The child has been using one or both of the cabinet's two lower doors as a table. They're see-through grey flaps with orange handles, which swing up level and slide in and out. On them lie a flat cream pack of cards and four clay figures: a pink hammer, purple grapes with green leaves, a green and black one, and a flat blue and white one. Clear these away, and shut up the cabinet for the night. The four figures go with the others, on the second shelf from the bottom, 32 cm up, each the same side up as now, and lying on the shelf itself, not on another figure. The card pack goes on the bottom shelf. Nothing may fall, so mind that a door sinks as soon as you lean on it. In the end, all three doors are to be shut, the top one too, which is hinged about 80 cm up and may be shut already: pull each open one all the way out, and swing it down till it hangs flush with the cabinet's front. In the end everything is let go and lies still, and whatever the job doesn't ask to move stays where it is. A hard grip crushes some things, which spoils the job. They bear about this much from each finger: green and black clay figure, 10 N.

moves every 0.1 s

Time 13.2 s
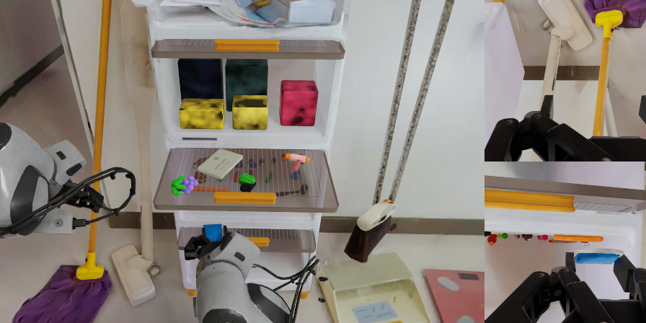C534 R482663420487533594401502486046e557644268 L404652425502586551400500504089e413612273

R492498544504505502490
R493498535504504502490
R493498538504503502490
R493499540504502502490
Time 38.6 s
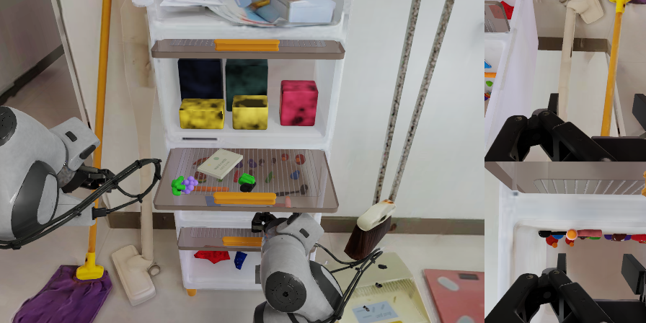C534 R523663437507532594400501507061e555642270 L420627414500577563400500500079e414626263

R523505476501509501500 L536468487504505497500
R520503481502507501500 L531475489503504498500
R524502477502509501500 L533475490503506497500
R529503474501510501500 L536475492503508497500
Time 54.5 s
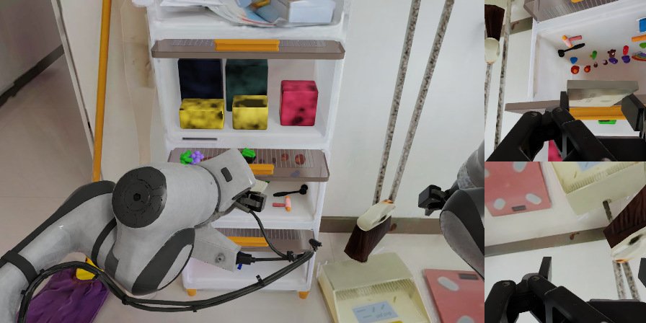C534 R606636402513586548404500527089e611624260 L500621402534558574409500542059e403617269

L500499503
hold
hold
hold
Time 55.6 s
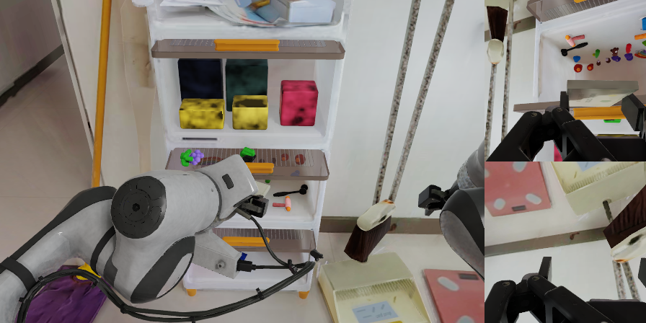C534 R606636402513586548404500527089e611624260 L501622399535557575410498544059e401619268

L498548477498496499490
L498541483498496498490
L502542488498494498490
L506542491498492497490
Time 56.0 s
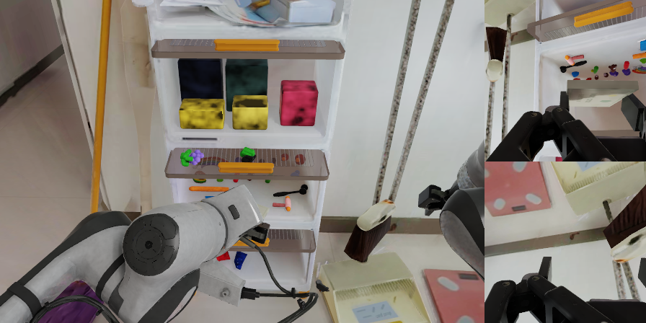C534 R606636402513586548404500527089e611624260 L501633395531558575409496541059e400624266

L510548493498490497490
L507537495498491497490
L507538499498490497490
L508539500498490496490
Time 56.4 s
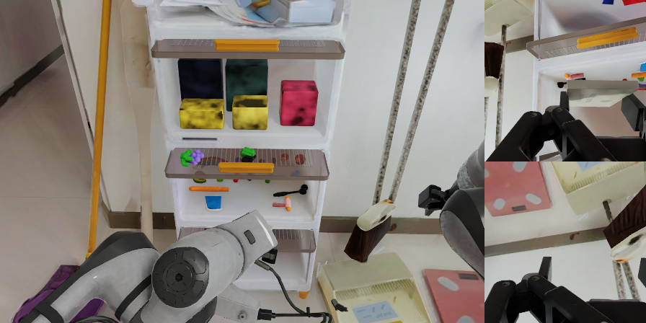C534 R606636402513586548404500527089e611624260 L504644394526559576406496535059e403625264

L511546500498489497490
L509538500498491497490
L510540502498491497490
L510542504498490496490
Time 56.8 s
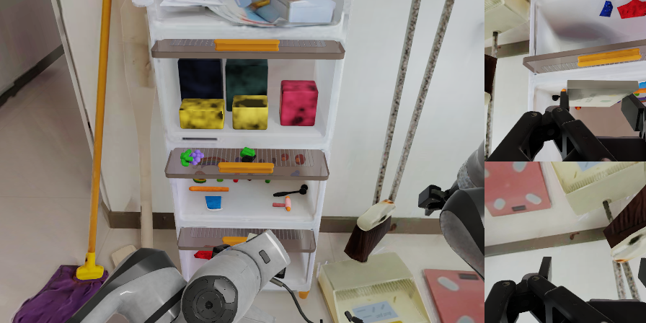C534 R606636402513586548404500527089e611624260 L507655394519559578404496526059e409627263

L512548504497490496490
L510539504497492497490
L510540505498492497490
L511542506498492496490e531504500
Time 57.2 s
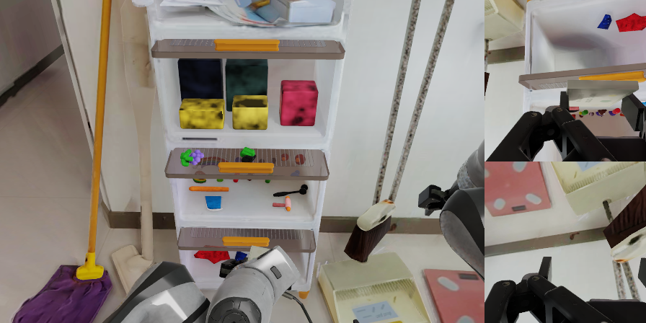C534 R606636402513586548404500527089e611624260 L509667395513559579402495520059e416628262

L514548507498491496490
L511539506498492497490
L511539509499493497490
L512541510499493496490
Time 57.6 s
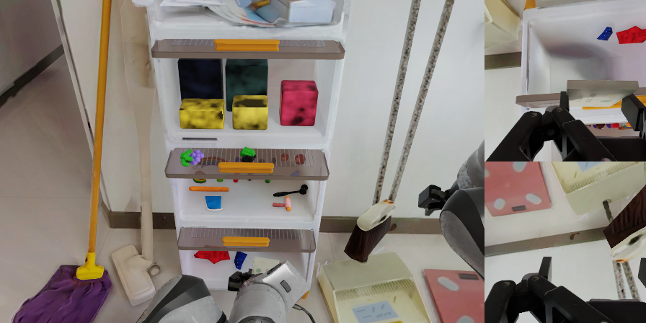C534 R606636402513586548404500527089e611624260 L512678398509559581401495514059e425629262

L513547512499493496490
L510539509498493496490
L509539513499494496490
L509540515500494496490
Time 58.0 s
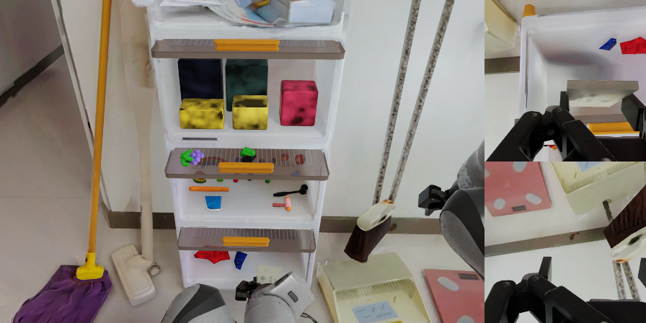C534 R606636402513586548404500527089e611624260 L514687401506558582401495510059e433631263

L509546518501494496490
L506538515500495496490
L505537519502495496490
L504537522503496496490
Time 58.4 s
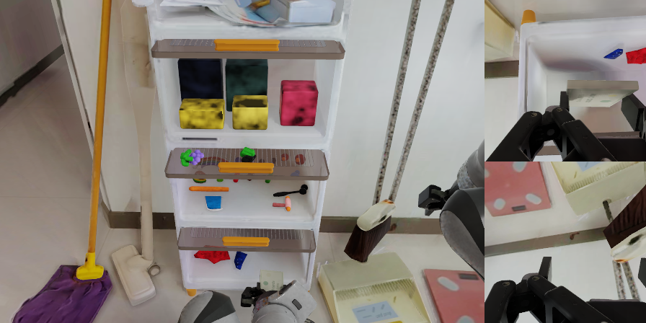C534 R606636402513586548404500527089e611624260 L517699406504555583400496508059e445634266

L504542526504496496490
L502534522503496496490
L500533525505496496490
L500532528507496496490
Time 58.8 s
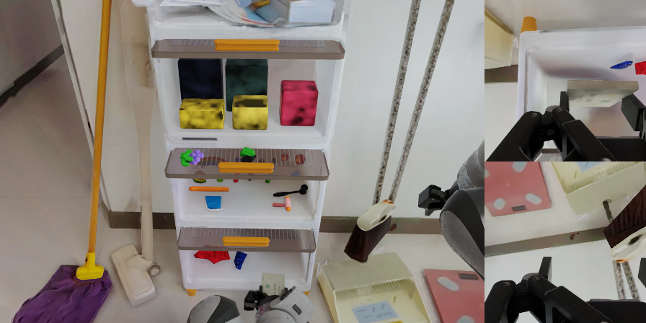C534 R606636402513586548404500527089e611624260 L519709412505553585400497508059e455637270

L500536532508497497490
L498529527507496498490
L498529532508496498490
L498528535508497497490
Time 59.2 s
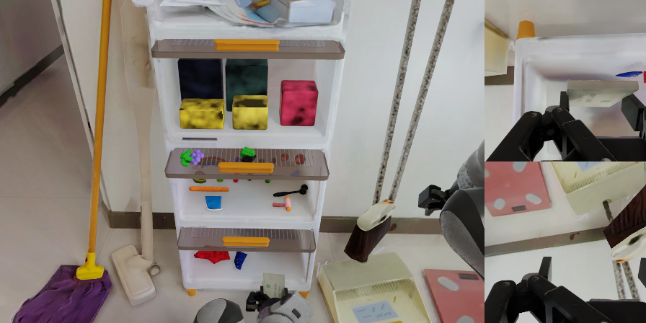C534 R606636402513586548404500527089e611624260 L520717419505549587400497507059e465645274

L498526532507497497490
L496524540506497497490
L496520546506497497490
L496515538504497497490
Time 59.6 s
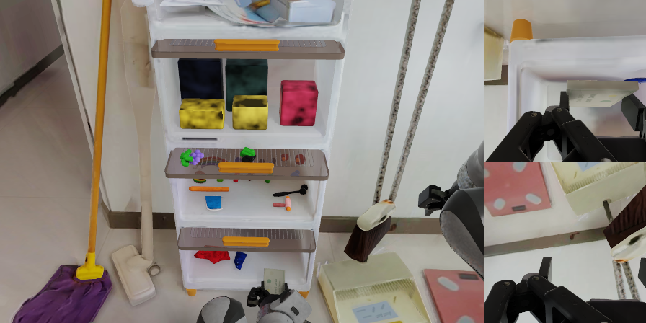C534 R606636402513586548404500527089e611624260 L521723427506545589400497508059e473651280

L495513542503496497490
L496512544502497498490
L496510536501497498490
L495511539
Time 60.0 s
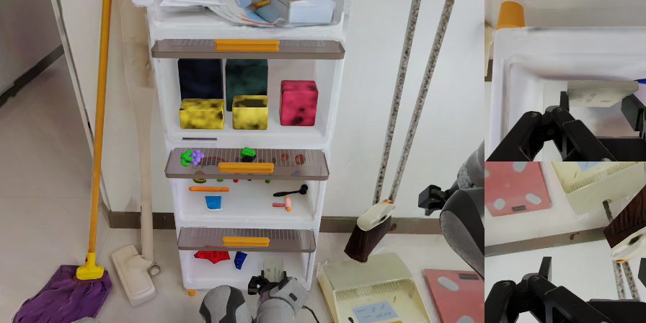C534 R606636402513586548404500527089e611624260 L522724440505543590400500506059e481654290

L495511539
L495512535
L495513533
L495513528
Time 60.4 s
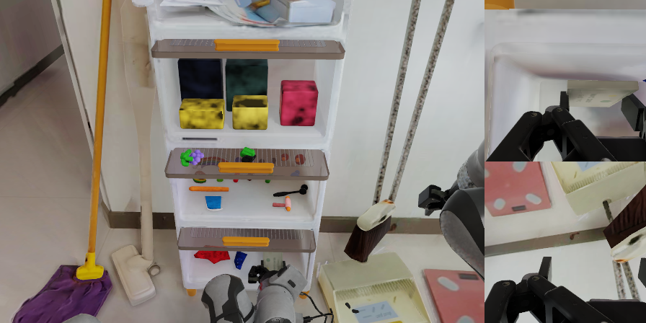C534 R606636402513587548404500527089e611624260 L522725449505543590400501505059e486655299

L495513524
L495513520
L495512515
L494514512
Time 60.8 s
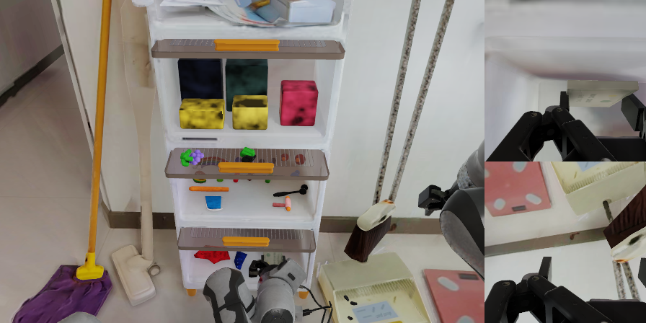C534 R606636402513587548404500527089e611624260 L522726454505543590400501505059e489655304

L494516509
L493517509
L493518509
L492517509
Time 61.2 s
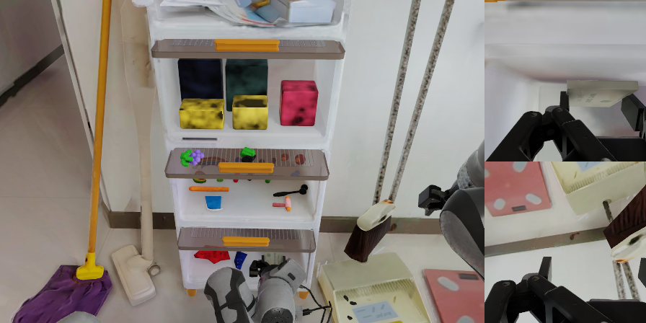C534 R606636402513587548404500527089e611624260 L523728456505543590400501506059e490656306

L492515508
L492513506
L492511504
L492510504
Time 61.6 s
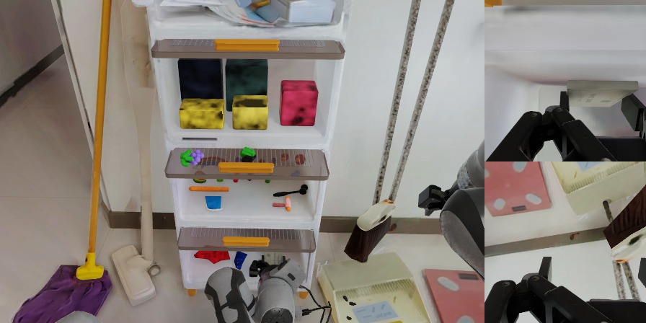C534 R606636402513587548404500527089e611624260 L523729457505543590400500506059e490657307

L492510503
L492510503
L492509503501499501514
L495506503501499500514
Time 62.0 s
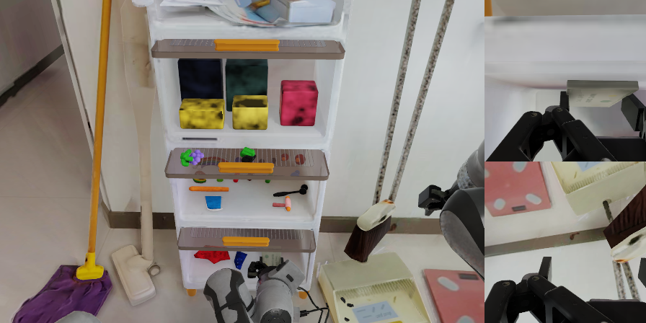C534 R606636402513587548404500527089e611624260 L521731457504543590400499505062e490658308

L498502502501499499514
L500500501500499499509
hold
hold
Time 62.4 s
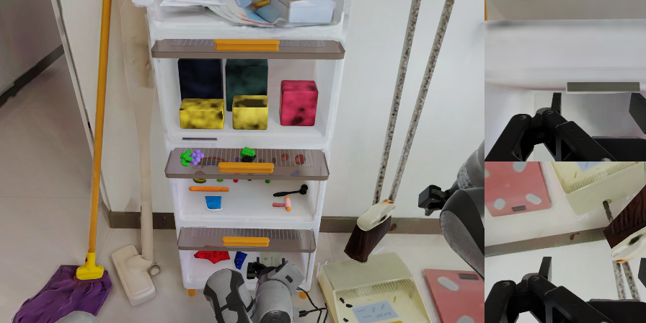C534 R606636402513587548404500527089e611624260 L521732458504543590400499505073e491660308

hold
hold
hold
hold
hold
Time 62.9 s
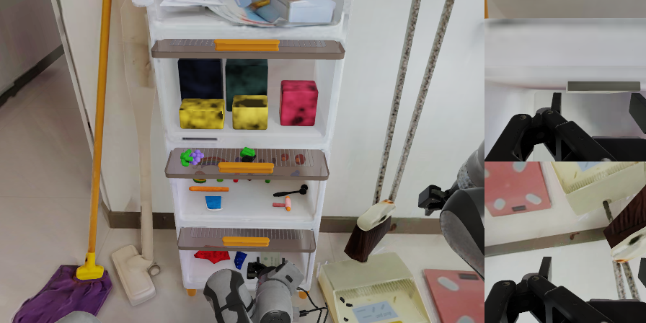C534 R606636402513587548404500527089e611624260 L521732458504543590400500505073e491660308

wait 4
L499495490
L499489482
L499485471
L496483461
L493484452
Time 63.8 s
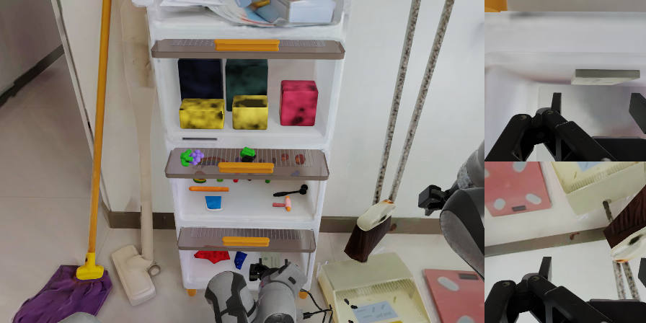C534 R606636402513587548404500527089e611624260 L523728452504543590400501505073e488658302

L491485447
L490487451
L488478446496500501489
L487470441492500501489e456453454
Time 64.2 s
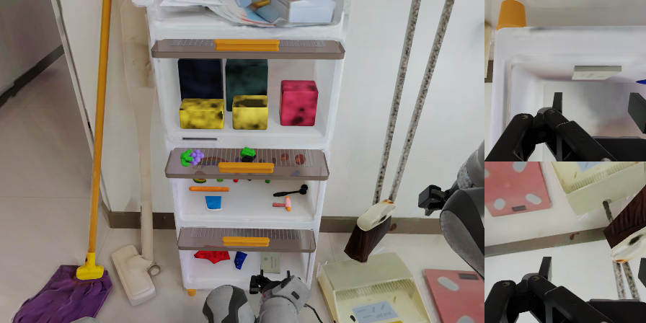C534 R606636402513587548404500527089e611624260 L522724438504544590400499505067e479654288

L486461434489500501491
L485457428485500501500
L484457430485501502500
L482457436485502502500
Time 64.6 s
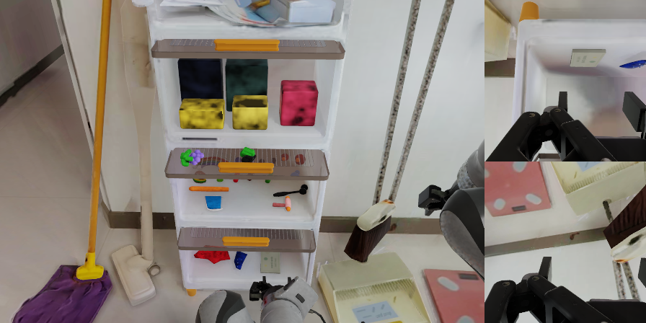C534 R606636402513587548404500527089e611624260 L522709420504552585400500505062e463640275

L481455450489504502500e431447477
L480451462493505502500
L479443477497507502500
L479436486500509502500
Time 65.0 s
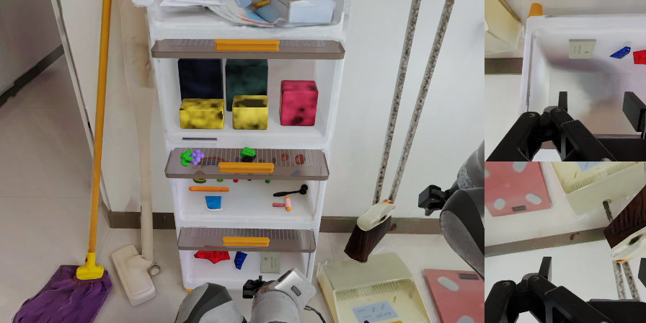C534 R606636402513587548404500527089e611624260 L518693409508558581400501509062e445629269

L479430493503510501500
L480427496504510501500
L481426496505511501500
L482424496506511501500
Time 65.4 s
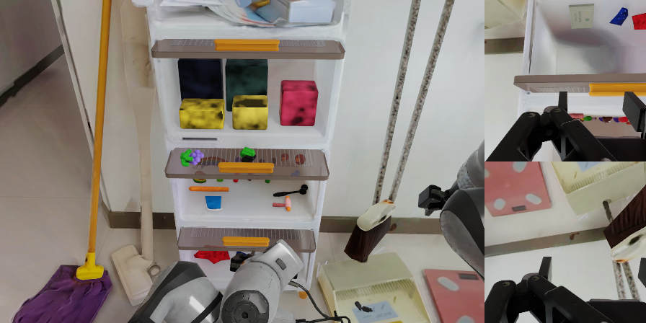C534 R606636402513587548404500527089e611624260 L513670408517556581402502519062e431623267

L482422496507511501500
L482420496508510501500
L482418495509510501500
L482417494509510501500
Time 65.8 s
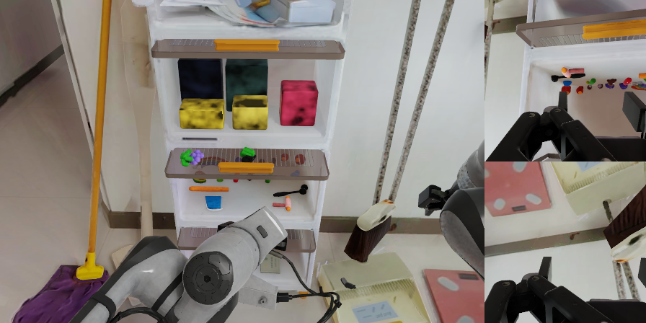C534 R606636402513587548404500527089e611624260 L509648409526552582404502529062e420620267

L484416493509510501500
L485415493509510501500
L486418494508510501500
L486423495507510501500
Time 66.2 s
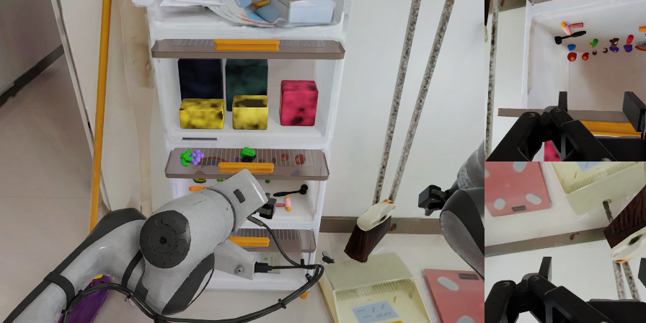C534 R606636402513587548404500527089e611624260 L504624409534546582408501538062e412619267

L483435498506509501500
L480446501505509501500
L475460507503509502500
L471470512501510503500
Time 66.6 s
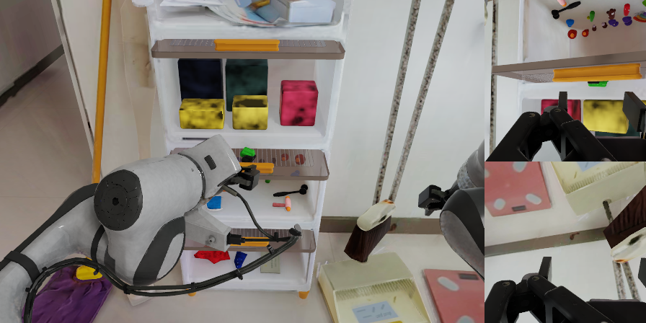C534 R606636402513587548404500527089e611624260 L496609411540543581411499545062e405617270

L469482517500510503500
L468490521499511503500
L468496522498510503500
L468500522498510503500
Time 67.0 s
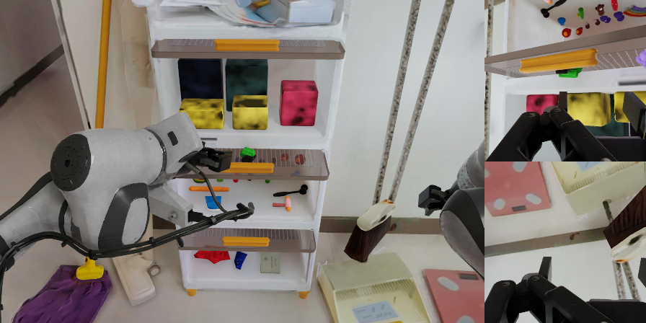C534 R606636402513587548404500527089e611624260 L486606418546545577414499551062e398613274

L470501520499509503500
L474500516499508503500
L479499512500507503500
L484498509500506502500
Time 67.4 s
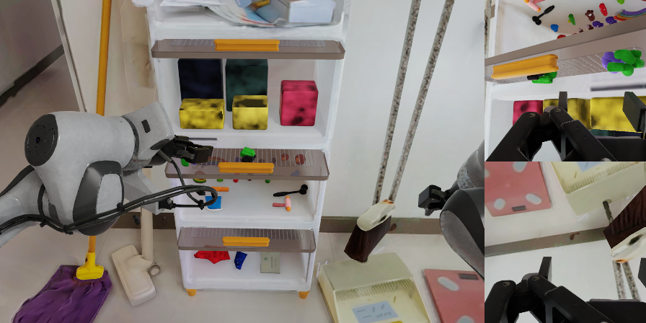C534 R606636402513587548404500527089e611624260 L476608425550548572418499558062e391609280

L487496507501505502500
L490495505501504502500
L492494504501504502500
L494494503501503502500
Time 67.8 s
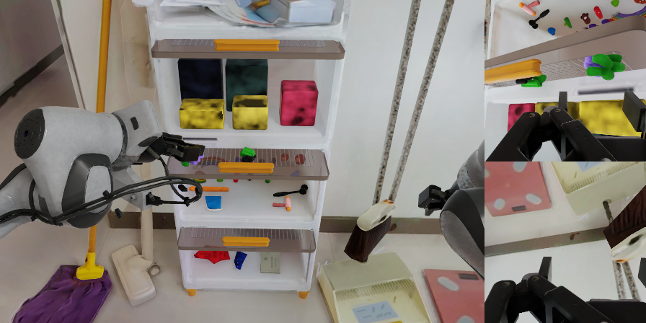C534 R606636402513587548404500527089e611624260 L472609428552549570420499560062e388608282

L495493503501503501500
L495492503501503501500
L495492504501503501500
L497492502501503501500
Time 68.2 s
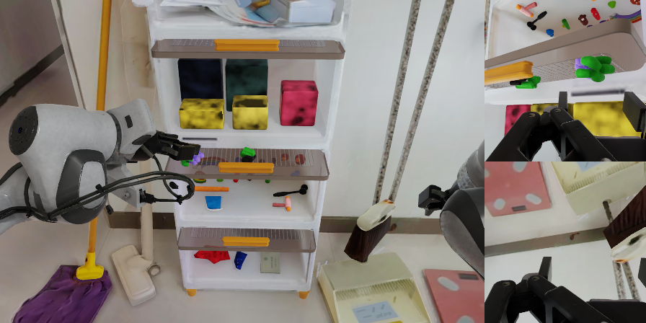C534 R606636402513587548404500527089e611624260 L470609429553550569421499561062e387608283

L499491501501503501500
L501491500502502501500
L502491499
L502491499
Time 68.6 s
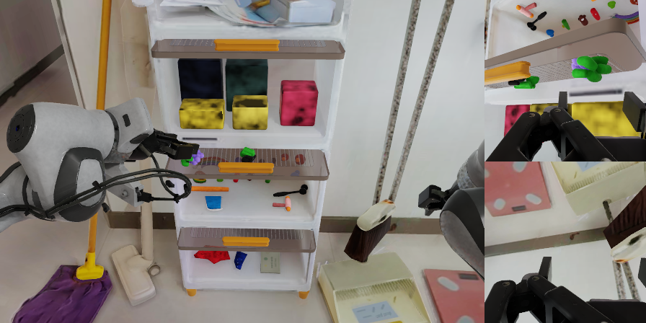C534 R606636402513587548404500527089e611624260 L469609430553550569421499562062e386608284

L502491499
L502492499
L501495499
L501498500
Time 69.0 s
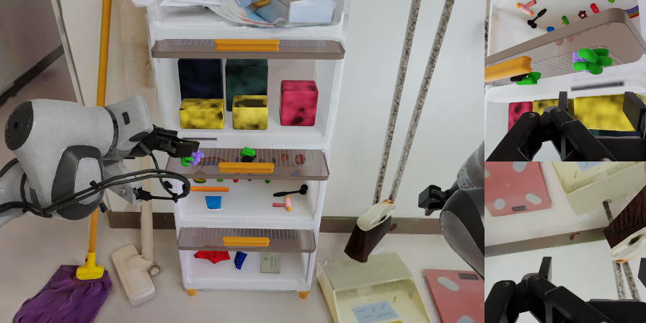C534 R606636402513587548404500527089e611624260 L470607429554549569422497563062e385608284

hold
hold
hold
hold
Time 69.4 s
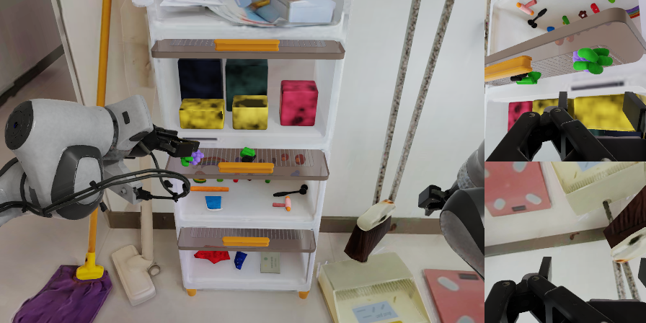C534 R606636402513587548404500527089e611624260 L470607429554549569422498563062e384608285

L501507501499501500500
L502514501499503500500
L503521502500504501500
L503526501500505501500
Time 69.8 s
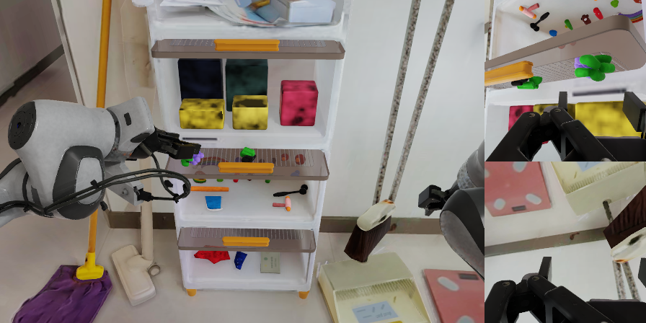C534 R606636402513587548404500527089e611624260 L470609430555550567423499564062e384607286

L502528501501506501500
L501527502502506500500
L500520501503504500500
L500513500503503500500
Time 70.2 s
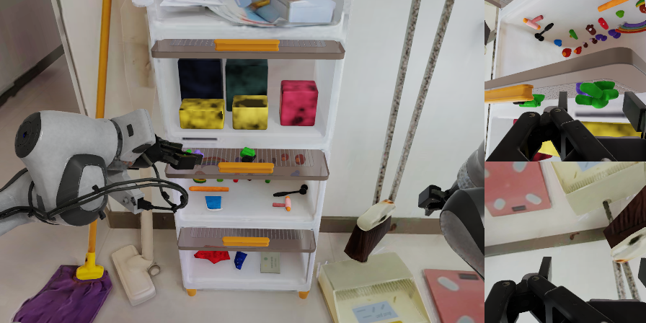C534 R606636402513587548404500527089e611624260 L471617430557551564426500567062e380607289

L500507499503502500500
L499503499503502500500
L498502499503501500460
L498502499503501500460
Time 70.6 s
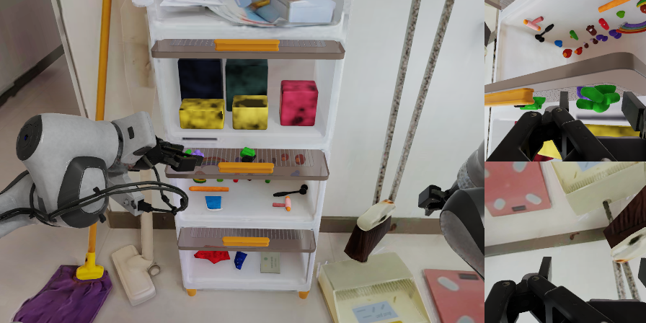C534 R606636402513587548404500527089e611624260 L471617431557551564426498567055e380607289

L498503499502501500460
L499502498501501499460
L499501498500501499460
L499500497500501499460
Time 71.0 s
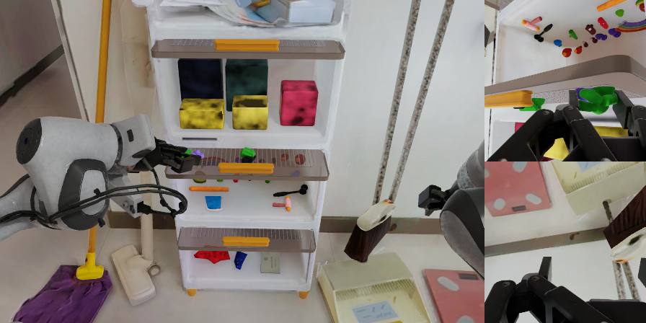C534 R606636402513587548404500527089e611624260 L471618431558550564427497568043e380607289

L499500498500500499460
L500500498
hold
hold
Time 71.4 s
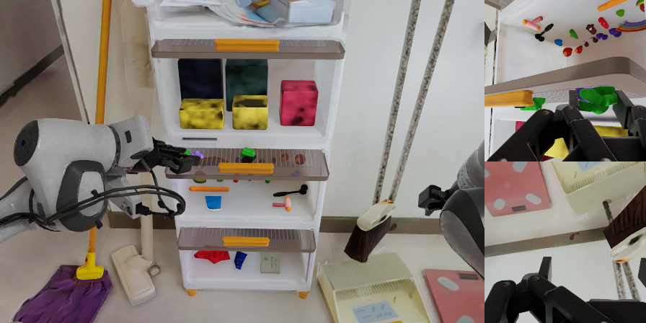C534 R606636402513587548404500527089e611624260 L471618430558550564427498568043e379608288

hold
L501490500
L501481500
L501472500
L501468500
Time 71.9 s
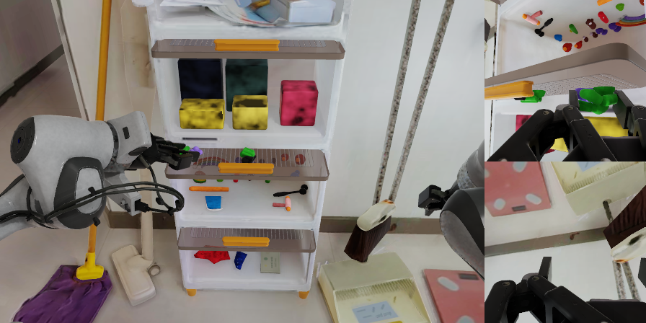C534 R606636402513587548404500527089e611624260 L471614430559548565427498568043e379608288

L502475500
L501484501
L501492502497499502490
L501496502497499502490
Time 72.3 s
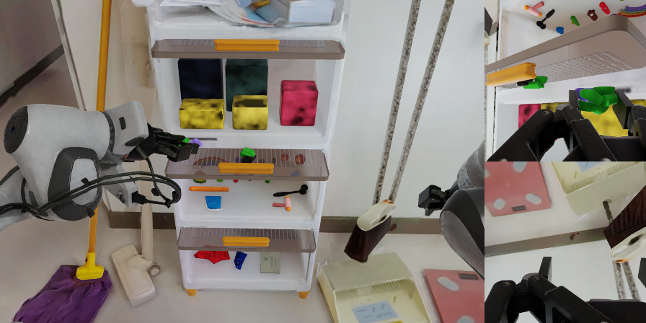C534 R606636402513587548404500527089e611624260 L471610429560547565428497569043e379608288

L501497503497499502490
L500497503497498502490
L500497504498498501490
L499498505
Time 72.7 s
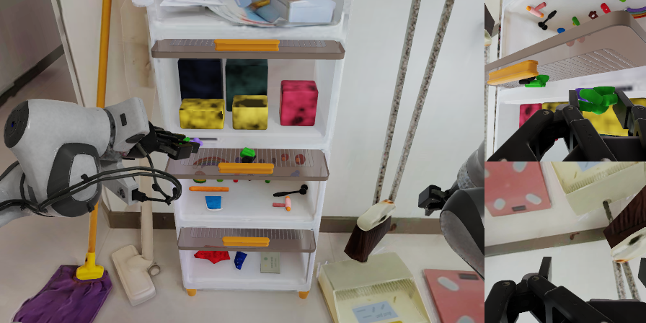C534 R606636402513587548404500527089e611624260 L471609429559549564428498569043e380607288

L499500504
L499501503
hold
hold
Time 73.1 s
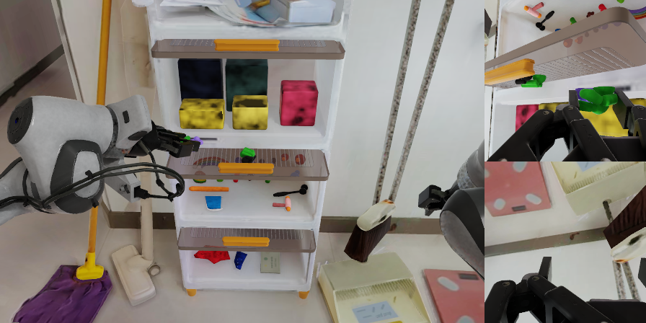C534 R606636402513587548404500527089e611624260 L471609431558550564427499568043e382606289

hold
hold
hold
hold
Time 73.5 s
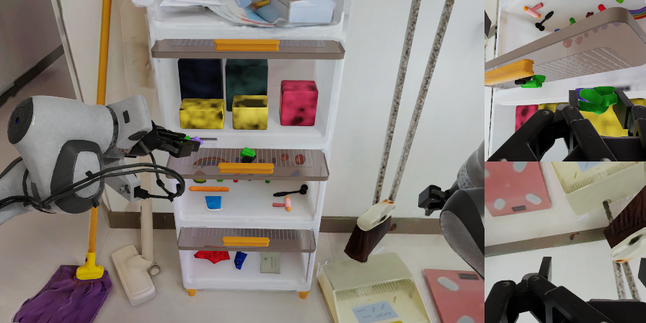C534 R606636402513587548404500527089e611624260 L471609431558550564427498568043e382606289

hold
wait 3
L506499488502499499490
L513498477504497498490
L520498466506495497490
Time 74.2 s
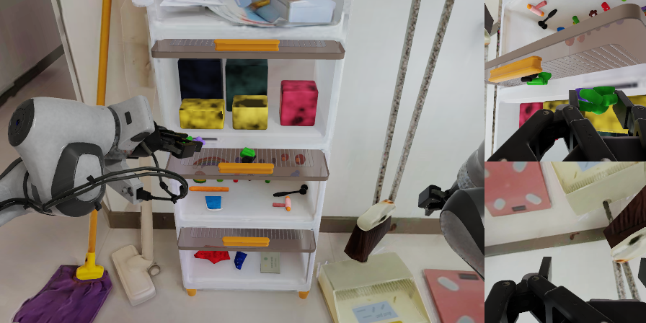C534 R606636402513587548404500527089e611624260 L474607427558549565426498567043e382608287

L522499460507493496490
L521501458508492495490
L511502470507493495490
L511504471507493495490
